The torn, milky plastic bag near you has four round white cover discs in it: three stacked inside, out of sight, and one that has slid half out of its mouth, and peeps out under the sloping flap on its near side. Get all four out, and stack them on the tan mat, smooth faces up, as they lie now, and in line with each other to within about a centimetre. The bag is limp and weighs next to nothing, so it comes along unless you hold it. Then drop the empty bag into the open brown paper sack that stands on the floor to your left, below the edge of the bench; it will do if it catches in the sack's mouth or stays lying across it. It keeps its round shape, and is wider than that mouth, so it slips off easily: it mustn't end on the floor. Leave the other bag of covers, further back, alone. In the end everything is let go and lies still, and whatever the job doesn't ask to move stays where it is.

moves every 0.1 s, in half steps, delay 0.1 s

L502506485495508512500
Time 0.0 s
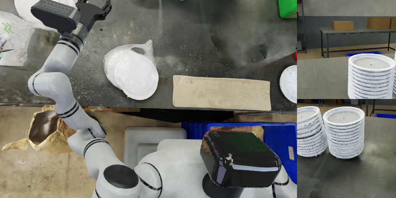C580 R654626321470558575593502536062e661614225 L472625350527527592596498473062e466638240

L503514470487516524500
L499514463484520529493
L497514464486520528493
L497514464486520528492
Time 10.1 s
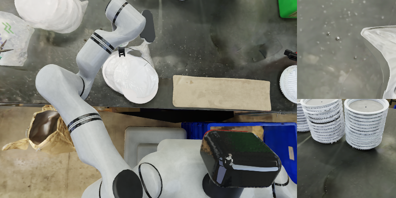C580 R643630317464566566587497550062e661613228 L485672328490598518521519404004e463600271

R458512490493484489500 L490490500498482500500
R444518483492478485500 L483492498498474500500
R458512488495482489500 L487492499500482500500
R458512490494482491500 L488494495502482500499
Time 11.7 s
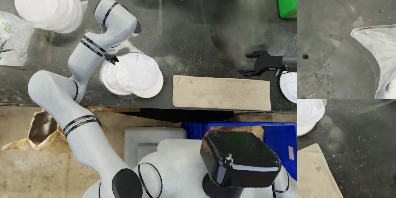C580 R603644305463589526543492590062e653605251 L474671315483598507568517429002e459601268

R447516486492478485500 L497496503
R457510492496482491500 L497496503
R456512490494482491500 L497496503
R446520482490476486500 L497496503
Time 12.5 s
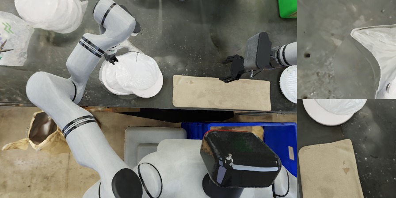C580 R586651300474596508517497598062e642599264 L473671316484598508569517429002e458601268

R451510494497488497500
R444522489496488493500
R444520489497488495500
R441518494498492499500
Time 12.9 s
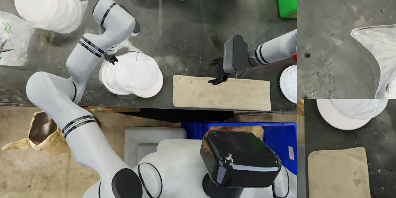C580 R575654298479598502508499600062e632597271 L473671316484598508569517429002e458601268

R437524497
R429526495 Le496490501
R431526494 Le496488501
R431526494
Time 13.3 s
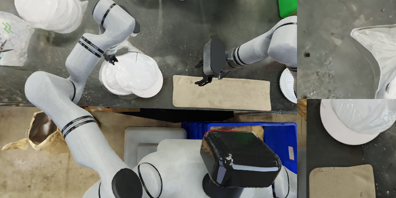C580 R563659297479598501506500600062e622599274 L473671316484598508569517429002e458601268

R433526494
R456516496
R462514497
R463516499
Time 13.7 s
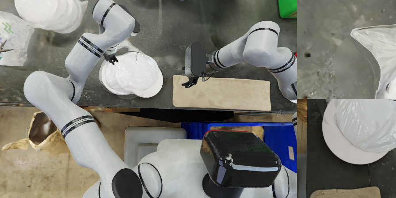C580 R552663297479598501505500600062e614600275 L473670316484598508569517429002e457600268

R460514495
R468512496
R472510497
R481508498
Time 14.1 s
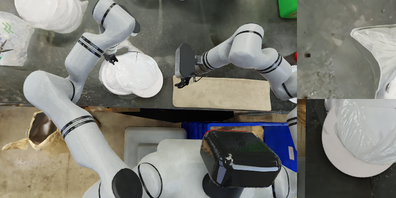C580 R545666296479598501505500600062e608601275 L473671316484598508569517429002e457600268

R484506500
R485506499
R485506498
R485506498
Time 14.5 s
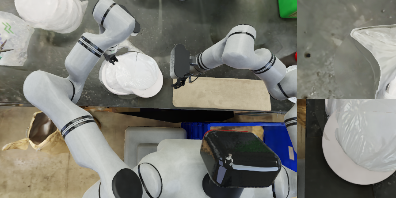C580 R542667296479598501505500600062e605601275 L473671316484598508569517429002e457600268

R485506499
R490504500
R496502499
hold
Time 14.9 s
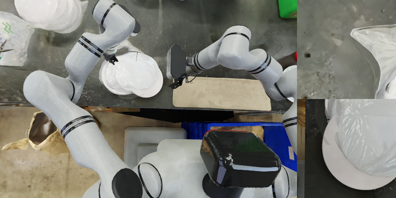C580 R540668296479598501505500600062e604601275 L473671316484598508569517429002e457600268

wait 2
R496516493500504498500 L500494500499500502500
R495530487499508496500 L500490500497498503500
R492534483500506498500 L500486500494498501500
R493530487500506500500 L502486500494500501500
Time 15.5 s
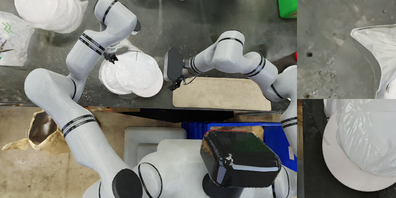C580 R539672294481598502510500600062e602604275 L473669316482598506569517430002e459598270

R492526492 L504486499495500503500
R491524496 L503486497495500503500
R491520498 L508480498496500507500
R494518499 L510474498494500510500
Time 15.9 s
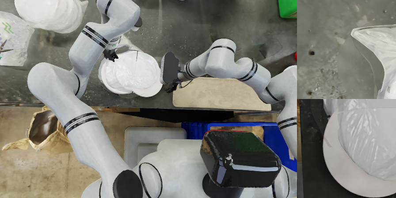C580 R537677293481598502511500599062e602606274 L473666316480598503569517430002e462596272

R496514501 L514466499495500512500
R500512500 L514462499496500516500
R500508500 L516462498496500517500e542462521
R500506500 L516464498496500517500e542460519
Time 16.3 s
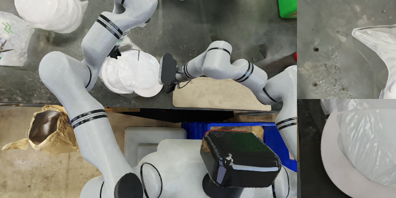C580 R537679293481598502511500599062e601607273 L475658316468595499568522430001e470590276

L518464500499500515500
L518466500502500516500
Re503490503 L517472496500502516500
Re503488505 L517472496500502516500
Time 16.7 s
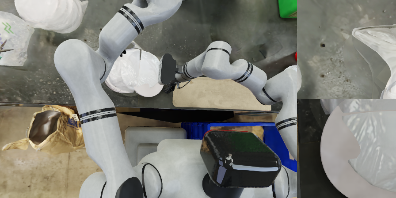C580 R536680293480598502511500599062e601608273 L478652316459591499566529430001e478585279

L516474496500500516500e541474506
L516474498502502516500e540470505
L515478501502502508500
L506484499499502504500
